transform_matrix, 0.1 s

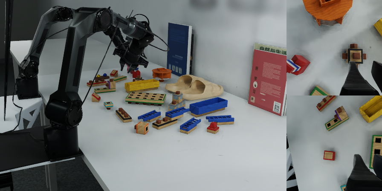R 338 15 150, 1 67 -74, 82 -42 -37, 22. L 502 278 88, 44 -25 -86, -51 -86 -1, 29. Camera -200 -1169 451, 44 84 -30, 89 -46 1
right matrix: 0.565 0.825 0.009 0.338 0.608 -0.425 0.671 0.015 0.557 -0.373 -0.742 0.150; gripper: 0.022
left matrix: 0.740 -0.507 0.443 0.502 -0.443 -0.862 -0.246 0.278 0.506 -0.014 -0.862 0.088; gripper: 0.029

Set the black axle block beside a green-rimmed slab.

right matrix: 0.530 0.846 -0.048 0.328 0.623 -0.350 0.700 0.025 0.575 -0.401 -0.713 0.157; gripper: 0.021
left matrix: 0.740 -0.509 0.439 0.501 -0.445 -0.861 -0.247 0.277 0.503 -0.012 -0.864 0.088; gripper: 0.030
